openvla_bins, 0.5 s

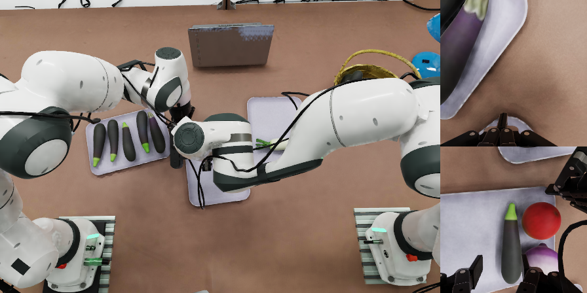R -38 13 968, 8 8 99, -6 -99 8, 53. L -136 -63 1076, 0 54 84, 58 -68 44, 0. Camera 1025, 0 -32 -95

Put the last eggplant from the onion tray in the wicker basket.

129 128 171 128 130 127 154 128 128 128 128 128 128 0
